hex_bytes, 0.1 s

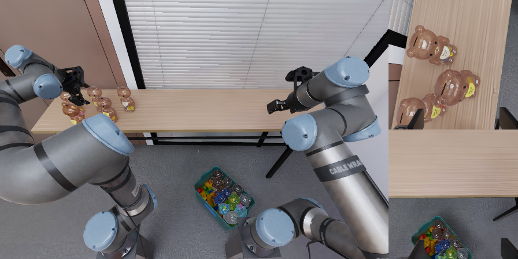R 355 487 507, -2 88 48, 100 0 4, 88. L -516 558 682, 17 88 45, 19 42 -89, 88. Camera 1559, 1 77 64, 100 -2 0

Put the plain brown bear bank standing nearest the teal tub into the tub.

8008008008008008000007F67F78547F480E882000
